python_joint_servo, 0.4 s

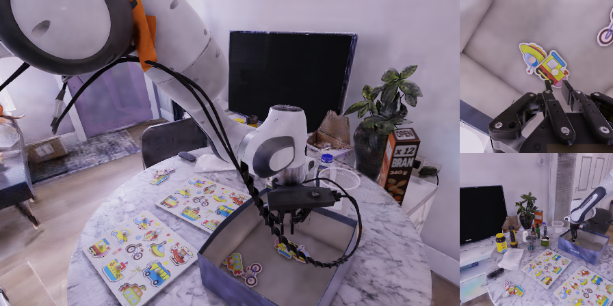R joints -15 43 -1 -101 -5 146 -51, 628 -183 66, -2 -6 -100, -63 77 -4, 23. Camera 147 -421 599, 66 58 -48, 64 -77 -6
arm.servo_j([-0.258, 0.756, -0.014, -1.760, -0.081, 2.541, -0.898])
arm.gripper.move(0.023)

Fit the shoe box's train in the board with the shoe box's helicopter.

arm.servo_j([-0.257, 0.749, -0.014, -1.772, -0.083, 2.538, -0.895])
arm.gripper.move(0.022)
